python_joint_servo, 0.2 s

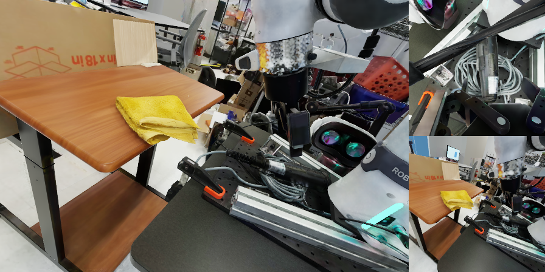R joints 6 -10 5 -167 -8 128 -8, 189 7 75, -49 -22 -84, -42 91 0, 88. Camera 235 439 253, 27 -82 -51, -83 -46 30
arm.servo_j([0.113, -0.168, 0.080, -2.922, -0.135, 2.227, -0.132])
arm.gripper.move(0.088)

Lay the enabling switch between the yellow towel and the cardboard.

arm.servo_j([0.104, -0.164, 0.077, -2.925, -0.144, 2.239, -0.134])
